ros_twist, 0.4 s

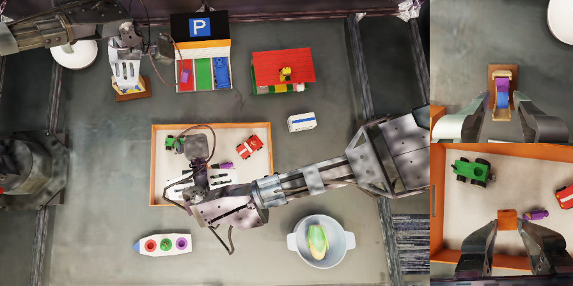R -26 21 48, 42 6 -90, 14 -99 0, 30. L 220 214 76, -6 24 -97, 99 13 -3, 32. Camera -108 -17 725, 22 1 -98, -4 -100 -2

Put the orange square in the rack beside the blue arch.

right_twist: {linear: {x: 0.043, y: 0.017, z: 0.018}, angular: {x: 0.04, y: -0.23, z: -0.01}}
right_gripper: {position: 0.019}
left_twist: {linear: {x: -0.020, y: -0.038, z: 0.041}, angular: {x: -0.16, y: 0.21, z: 0.07}}
left_gripper: {position: 0.033}
